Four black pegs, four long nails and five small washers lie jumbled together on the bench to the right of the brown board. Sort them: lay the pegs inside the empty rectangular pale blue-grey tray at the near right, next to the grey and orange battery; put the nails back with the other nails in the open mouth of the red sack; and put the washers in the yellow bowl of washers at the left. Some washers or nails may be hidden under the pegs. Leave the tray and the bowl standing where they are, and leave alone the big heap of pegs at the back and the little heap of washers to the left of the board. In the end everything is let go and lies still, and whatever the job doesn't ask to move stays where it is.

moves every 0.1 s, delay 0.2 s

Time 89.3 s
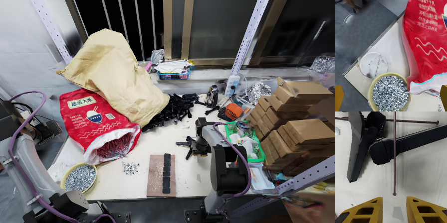C546 R544691348500600499599500490019 L372621329460580545573498568093

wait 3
R500505501
R500511501
R500518501
R500520504
R500518509505500500500
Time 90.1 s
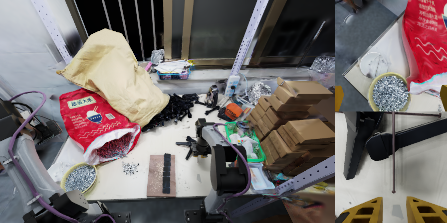C546 R544693345500600495599500490019 L372621328460580545573498568093

R500514512506500500500
R500511514507500500500
R500510514506500500500
R500510513506500500500
R500507512505500500500
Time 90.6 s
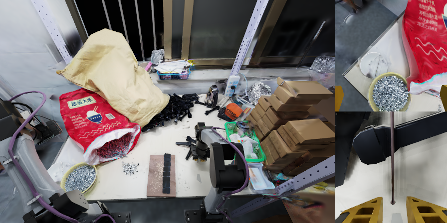C546 R544699344500600494599499490019 L372621328460580545573498568093

R500506511505500500500
R500506511505500500500
R500505510505500500500
R500505509504500500500
R500503510504500500500
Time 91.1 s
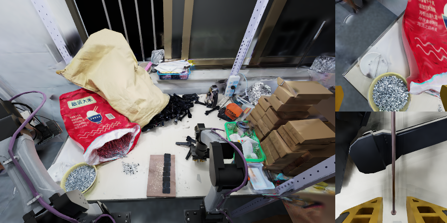C546 R544702345500600495599499490019 L372621328460580545573498568093

R500502510504500500500
R500501510505500500500
R500500510505500500500
R500500508504500500500
R500500506
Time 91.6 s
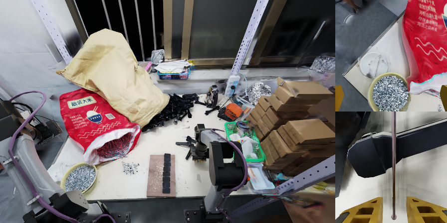C546 R544703345500600496599500490019 L372621328460580545573498568093

R500500503
hold
hold
hold
hold
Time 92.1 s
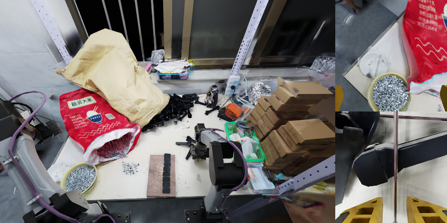C546 R544703347500600499599500490019 L372621328460580545573498568093

R500499499500500500481
R501499500500500500481
R500499500500500500494
R500499500
hold
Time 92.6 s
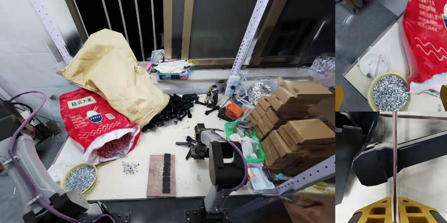C546 R544703347500600499599500490002 L372621328460580545573498568093

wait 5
R500487500
R500475500
R499453500
R497433502
R483427501
R469433495
R469457488496501500499
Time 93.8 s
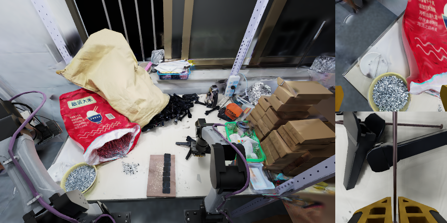C546 R544694349500600499599500490002 L372621328460580545573498568093

R477475485494502500499
R489487486495504500499
R492488491497504500499
R490488496499503500499
R488487498
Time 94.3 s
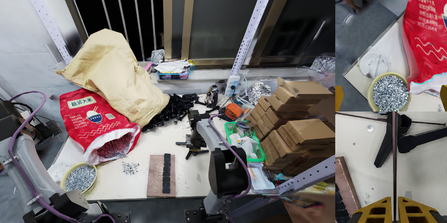C546 R536679349500600500600500492002 L372621328460580545573498568093

R489488499
R492490499
R496492499
R497493499
R496493499
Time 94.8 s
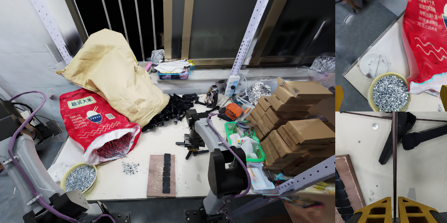C546 R534677349500600499600500491002 L372621328460580545573498568093

R496494499
R497495499
R498497499
R499498499
hold
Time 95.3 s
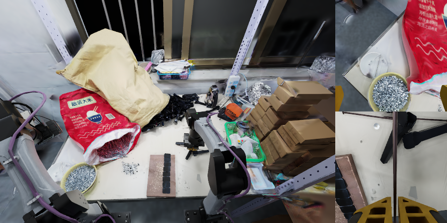C546 R533676348500600499599500490002 L372621328460580545573498568093

hold
hold
hold
R487502500502502502499
R475503499504505504499
R462504498506508507499
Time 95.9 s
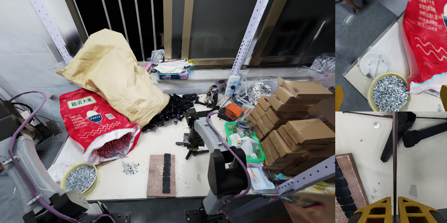C546 R532675348500600499599500489002 L372621328460580545573498568093

R456505499509510510499
R454505500510512511499
R452503502511513513499
R450503504511514514499
R449504504511514515499
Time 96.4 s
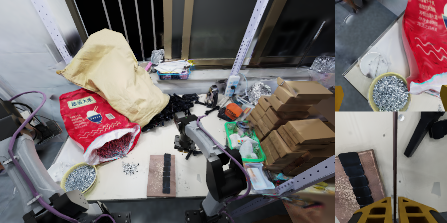C546 R519677346497600504599503483002 L372621328460580545573498568093

R449503504510514516499
R448502505511514516499
R448500505511514517499
R448500505510514517499
R448500506510514517499
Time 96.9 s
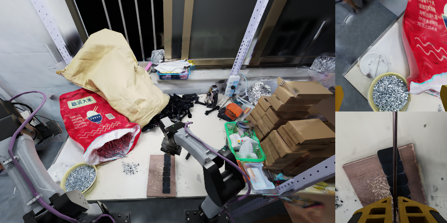C546 R501680344488598514595515472002 L372621328460580545573498568093

R448500507510514517499
R448502507510514516499
R450505508509514515499
R451508510509514514499
R452510511508514514499
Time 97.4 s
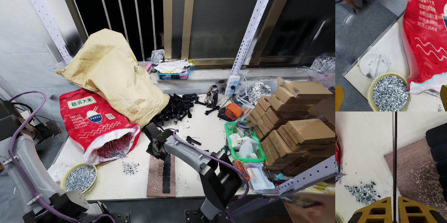C546 R481679342475593525587533463002 L372621328460580545573498568093

R451509511509514515499
R451507511509513515499
R450505511509513516499
R449504511509513516499
R447501512509513517499
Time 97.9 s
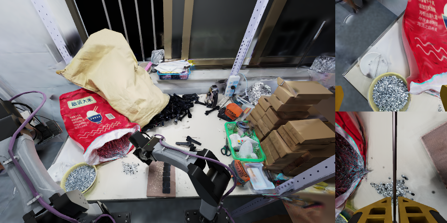C546 R463683341467588534577546455002 L372621328460580545573498568093

R445497515510513519499
R442494518510512520499
R443493519511512521499
R445497522510511519499
R447502525508509516499
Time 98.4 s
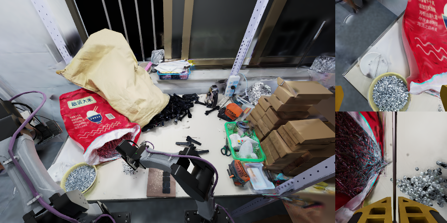C546 R446688341460582542565557450002 L372621328460580545573498568093

R449504528507508514499
R454507532507506512499
R461509531506504509499
R467510528506502507499
R473508526505502506499
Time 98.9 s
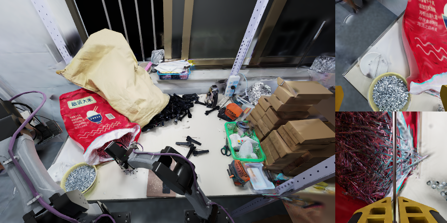C546 R429693347456575549554566448002 L372621328460580545573498568093

R478506522505501506499
R481504521505501506499
R484504521505501505499
R486504521505501505499
R489502519505501505499
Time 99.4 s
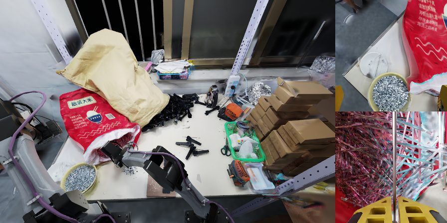C546 R421698351455574549553567448002 L372621328460580545573498568093

R491502518504501505499
R490502518504501505499
R488502519505501505499
R489502518504501504499
R491503517504501504499
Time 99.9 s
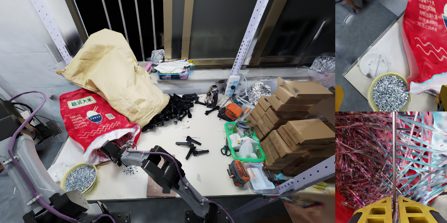C546 R419700353454574550552568448002 L372621328460580545573498568093

R493501516504501504499
R496502514504501503499
R496501513504500503499
R496501513504500503499
R496501513504500503499
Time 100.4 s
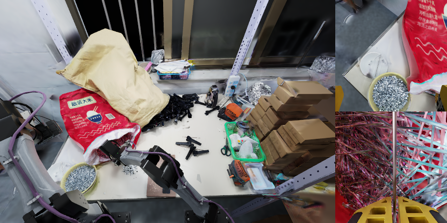C546 R417701355454573550551568448002 L372621328460580545573498568093

R496501513504500503499
R496500512504500503499
R495498509503500503499
R495495505503500503499
R495495502502500503499
R497497500
hold
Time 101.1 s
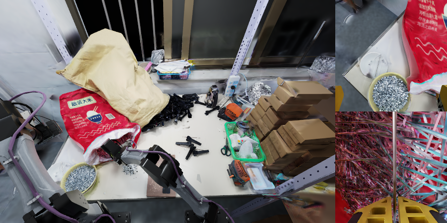C546 R416701358453571553550571450002 L372621328460580545573498568093

hold
R501501498
R502502498
R502502498
R502501498
R502502498
R502502499
R502501499
R502502499
R502502499
R502502499
R502501499
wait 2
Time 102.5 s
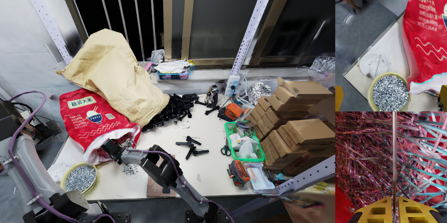C546 R416701359452569553549572451002 L372621328460580545573498568093

hold
hold
R500499500500500500523
R500499500500500500523
R500499500500500500516
hold
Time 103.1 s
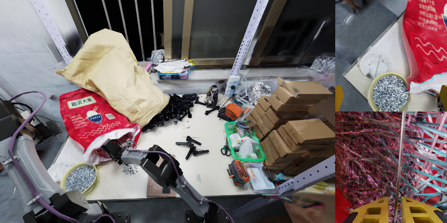C546 R416701359452570553549572450008 L372621328460580545573498568093

hold
hold
R506492492
R512484484
R523470472
R530455463
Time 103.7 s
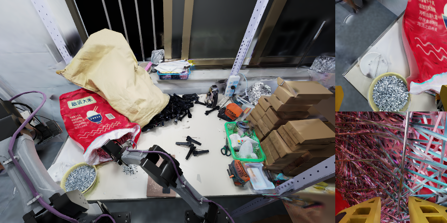C546 R417702358453570553550571450024 L372621328460580545573498568093

R531451466501500501511
R531453474501500501511
R534464483500500499506
R542482489498500494500
R547492495497500490500
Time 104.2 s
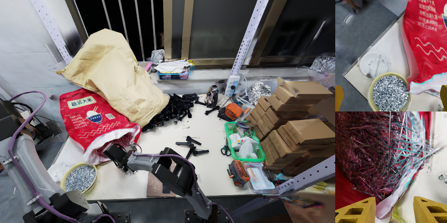C546 R428689345452570553550571451034 L372621328460580545573498568093

R549495499496499488500
R551496503496498487500
R552496502496497487500
R551498500495495487500
R550499498494494487500
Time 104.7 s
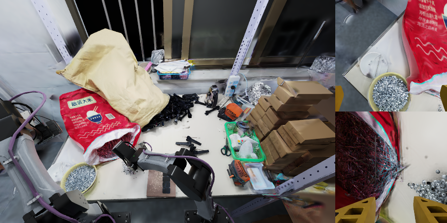C546 R445686344461576552556564447034 L372621328460580545573498568093

R549500497493493487500
R549501496492493487500
R549501495492493487500
R549501494492493487500
R549501493491493487500
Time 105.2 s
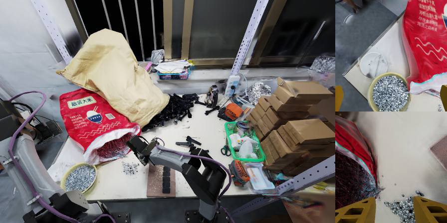C546 R465685347473583548565553445034 L372621328460580545573498568093

R550501493491492487500
R550502493491492487500
R550502492491492487500
R550502491490492487500
R549502491490492487500
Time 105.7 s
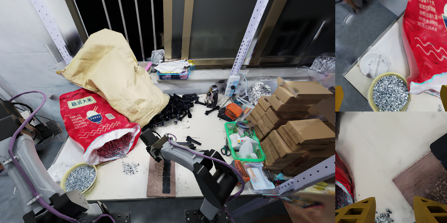C546 R482685349484589543572541443034 L372621328460580545573498568093

R549502491490493488500
R549502490490492488500
R550501490489492488500
R549500490489492488500
R548502491489492488500
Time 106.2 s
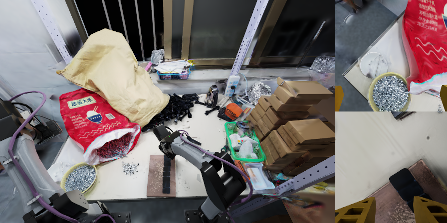C546 R502685351498593536578524443034 L372621328460580545573498568093

R547502491490492489500
R545502492490493489500
R535502491492494491500
R529503491493494492500
R524506492493494493500
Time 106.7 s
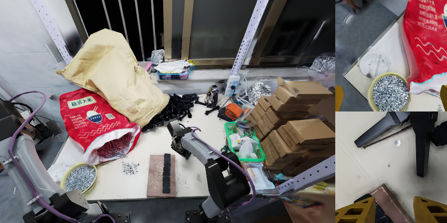C546 R520686352508596528582510444034 L372621328460580545573498568093

R524507493494495493500
R522506493494496494500
R516509493495497495500
R512510495495497496500
R509511496496498497500
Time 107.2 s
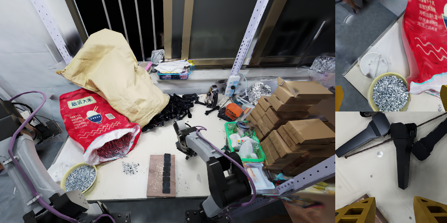C546 R527687352512596525584503446034 L372621328460580545573498568093

R507510497496498497500
R506511498497499498500
R505512499497499498500
R505511499497499498500
R505510500497499498500
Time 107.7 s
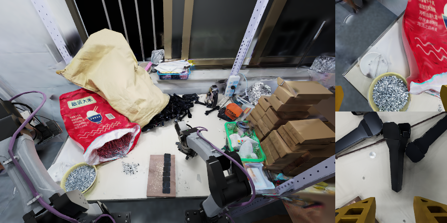C546 R529689351514596523585501447034 L372621328460580545573498568093

R505508499
R505507499
R505506498
R504506498
R504506498
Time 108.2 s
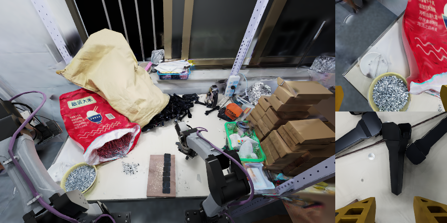C546 R530691351514596523585500447034 L372621328460580545573498568093

R504506497
R504505498
R503503498
R502501499
R500501498
R500501499
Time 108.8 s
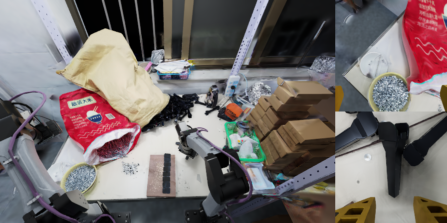C546 R530692351515597521585498448034 L372621328460580545573498568093

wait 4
R501505501
R502510503
R503517505
R503518508
R501516509
R500512510503500502500
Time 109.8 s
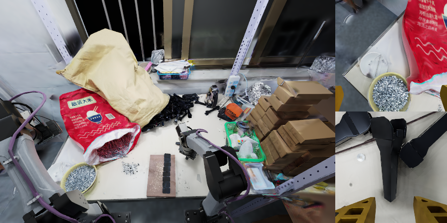C546 R532696350516597518585496448034 L372621328460580545573498568093

R499509509503500502500
R499508509503500502500
R499508508502499502500
R499506506
R498505506
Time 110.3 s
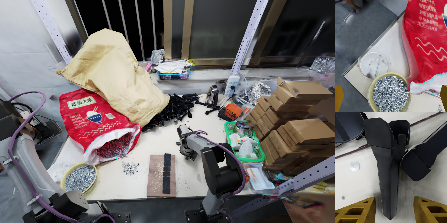C546 R533701352516597519585496448034 L372621328460580545573498568093

R498505505
R497504504
R498504504
R497502503
R497501503
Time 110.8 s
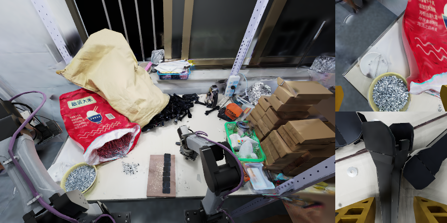C546 R533703353516597519585496448034 L372621328460580545573498568093

R497501503
R497501502
R498501502
R498500501
hold
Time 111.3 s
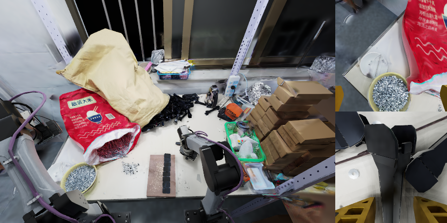C546 R533703353516597520585497448034 L372621328460580545573498568093

R498500500
R498500500
R498500500
hold
hold
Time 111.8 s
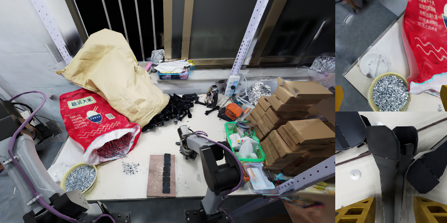C546 R533703354515597520586498448034 L372621328460580545573498568093

hold
hold
R500500500500501500466
R500500500501501500466
R500500500501500500484
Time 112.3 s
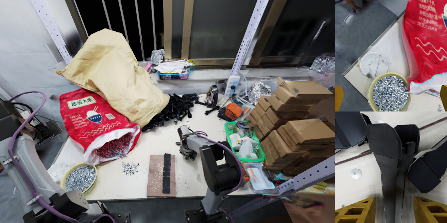C546 R533704353514597520586498448034 L372621328460580545573498568093

R500500500501500500484
R500499500500501500484
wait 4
R500487500
R500475500
R502453500500499500490
R504433500501497500490
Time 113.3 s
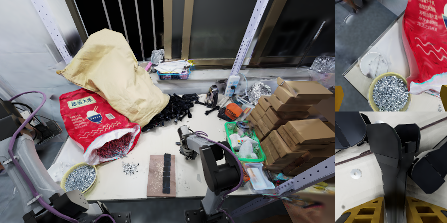C546 R533703353514597520586498448017 L372621328460580545573498568093

R515423494500493501490
R526426484497488501490
R535446473494486500490
R536462468492484499490
R533472467492483500490
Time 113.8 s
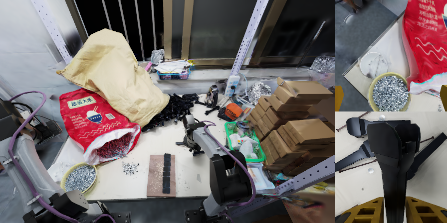C546 R538682355512596524587501451017 L372621328460580545573498568093

R532478470494482501490
R533482472496482501490
R533486472498481502490
R533492470497481502490
R532497468496480502490
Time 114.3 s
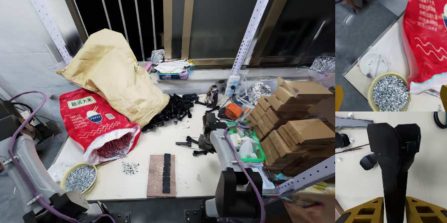C546 R554673346510598519592498462017 L372621328460580545573498568093

R530498469496480502490
R529497471497480503490
R529496472498479503490
R528496472499479503490
R527496473499479503490
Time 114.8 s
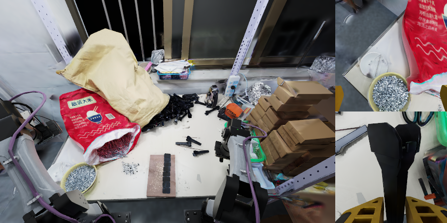C546 R571673336507598516597498474017 L372621328460580545573498568093

R527496474500479503490
R527496476500479504490
R529496479500479504490
R530495483500479504490
R531493485501479503490
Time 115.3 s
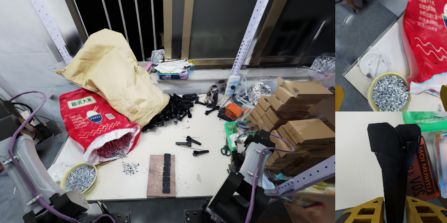C546 R587674324502599514599500488017 L372621328460580545573498568093

R532493488502481503490
R534494491502483503490
R534495494502485504490
R533502499502488504490
R530508503502490503490
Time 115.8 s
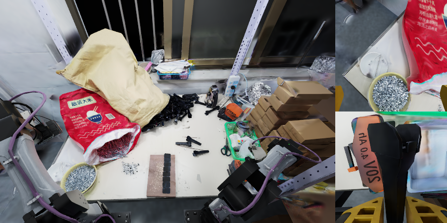C546 R603674317498599512600501502017 L372621328460580545573498568093

R525512505502492503490
R517507507503494502490
R513508508504496500490
R509509508505497499490
R507512508505497499490
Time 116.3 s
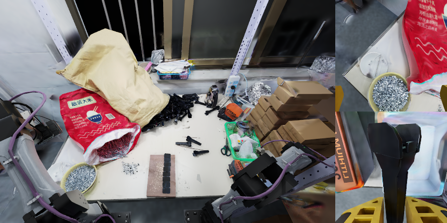C546 R614680316493599510599506509017 L372621328460580545573498568093

R505515506504497501490
R501514504503498502490
R500512504503498502490
R498511504503498502490
R498511504503498502490
